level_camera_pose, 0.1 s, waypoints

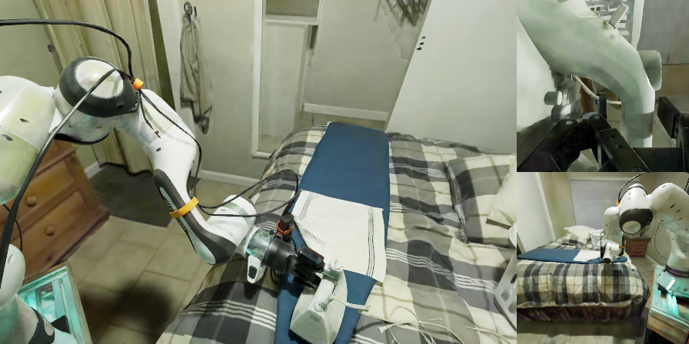R 189 568 343, 87 2 -49, 0 -100 -4, 53. Camera 714, 1 59 81, 100 -2 0
R547642336587502451500400496053

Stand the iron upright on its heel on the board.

R547641335587503451501400496016
